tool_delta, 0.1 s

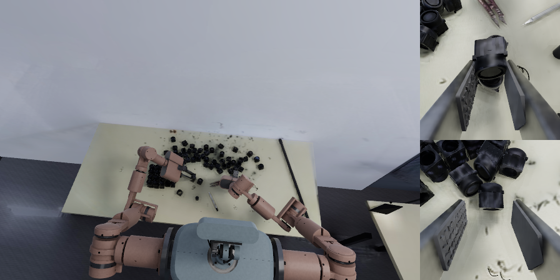R 162 1355 555, 12 81 57, 98 0 -21, 43. L -93 1340 558, 70 71 -10, -14 0 -99, 25. Camera 1396, 1 86 51, 100 -1 0

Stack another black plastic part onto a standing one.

R500501511500499501501 L488500503500500500494
